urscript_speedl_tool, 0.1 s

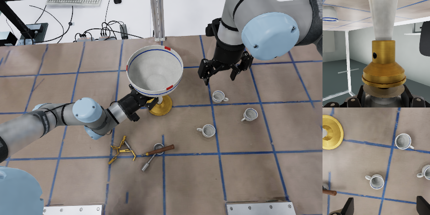R 167 521 336, 1 99 -12, 98 1 18, 88. L -53 631 398, 77 0 63, -63 -1 77, 54. Camera 814, -5 91 42, 100 5 0

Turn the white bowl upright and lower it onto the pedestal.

speedl(in_tool([0.000, 0.000, 0.000, 0.00, 0.00, 0.00]), a=5) # right
rq_move(0) # right
speedl(in_tool([0.014, 0.000, 0.001, 0.00, 0.00, 0.00]), a=5) # left
rq_move(212) # left
